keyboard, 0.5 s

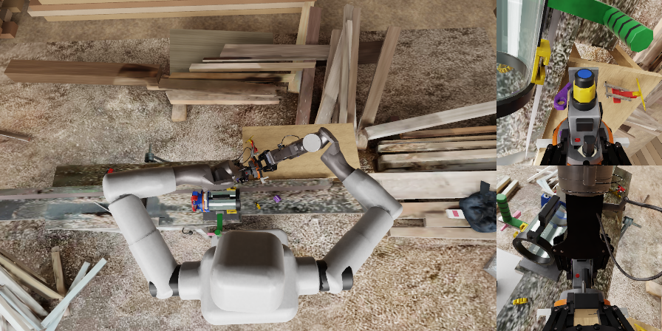R 34 1072 361, -77 62 -16, -36 -22 91, 26. L -27 1121 347, 25 91 32, -38 -21 90, 36. Camera 1349, -1 95 32, 100 1 0

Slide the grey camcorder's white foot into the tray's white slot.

R> x26 L> z15
